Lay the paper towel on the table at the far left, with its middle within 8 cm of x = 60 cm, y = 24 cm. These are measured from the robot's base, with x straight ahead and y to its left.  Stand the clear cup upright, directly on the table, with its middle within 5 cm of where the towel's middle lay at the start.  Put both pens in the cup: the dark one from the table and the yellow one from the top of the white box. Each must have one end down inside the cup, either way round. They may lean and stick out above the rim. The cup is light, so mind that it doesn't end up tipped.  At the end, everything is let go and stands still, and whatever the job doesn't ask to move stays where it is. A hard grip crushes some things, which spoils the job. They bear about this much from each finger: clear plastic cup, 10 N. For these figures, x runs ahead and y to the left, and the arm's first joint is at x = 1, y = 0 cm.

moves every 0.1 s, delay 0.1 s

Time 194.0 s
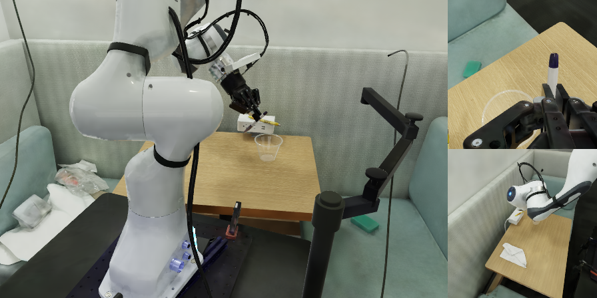C530 R532627515559565452433507426009e472510454

R547501519491489496491
R545513520491490496491
R542524522491490496491
R531525520494492496491
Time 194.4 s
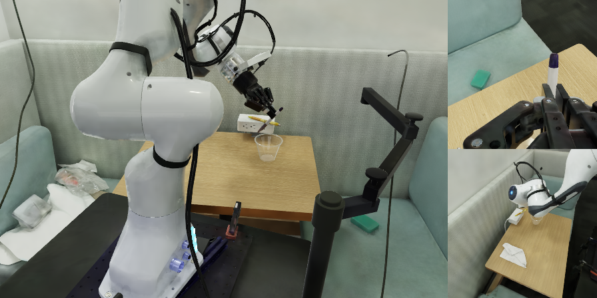C530 R546626517566559453441501419009e474514457

R520534518497495497491
R511536515499497498491
R507536514
R507533513
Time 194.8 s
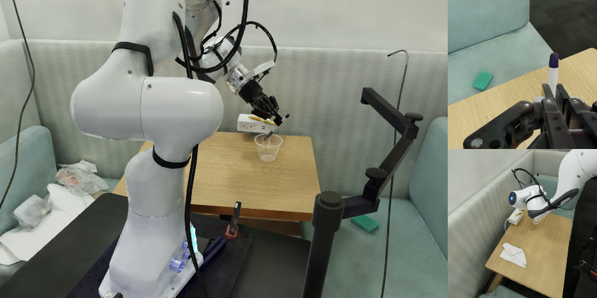C530 R549633518568557453444498417009e476519460

R507530513
R507526512
R506522512502500498491
R506520511502500498491
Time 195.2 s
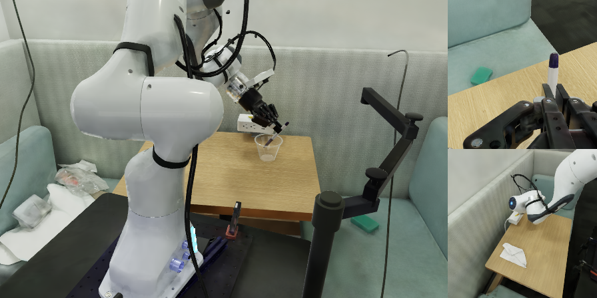C530 R549640518568556453445497417009e476523463

R505519511502500498491
R505518511503500498491
R504519510503500498491
R504517510503501498491
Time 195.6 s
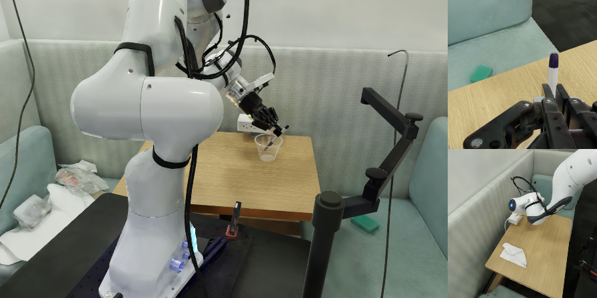C530 R550643518568556453445497416009e476526464

R504514509503501498519
R504512510503501498519
R504510510503501498519
R504509509502500498510
